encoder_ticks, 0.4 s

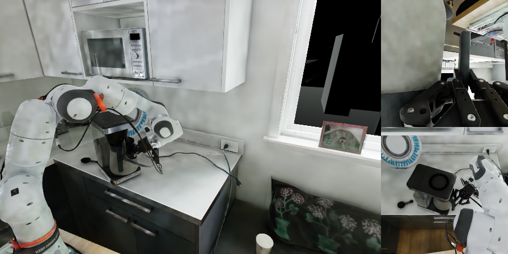R joints -31 22 6 -105 28 68 -153, 407 -47 173, -51 76 -41, -84 -55 3, 18. Camera -283 -719 693, 86 36 -37, 38 -93 -1
1693,2301,2111,855,2372,2825,311,18

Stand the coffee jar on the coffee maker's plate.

1693,2271,2135,808,2383,2867,332,0
